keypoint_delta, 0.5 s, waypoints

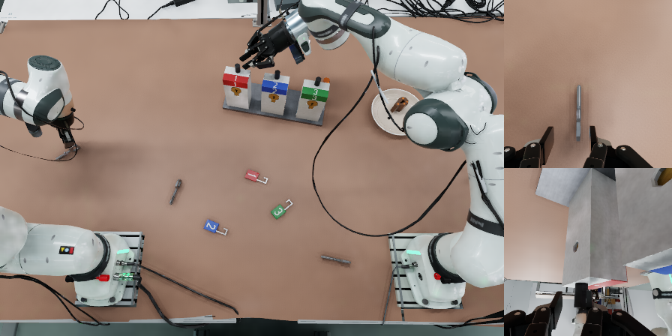R -38 835 653, -82 51 -25, 30 1 -95, 30. L -669 954 426, -38 90 -23, -53 -1 85, 44. Camera 1043, -2 95 32, 100 2 0

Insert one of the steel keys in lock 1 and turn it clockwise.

R626415463518535536520528492 L519554523448459470453458463
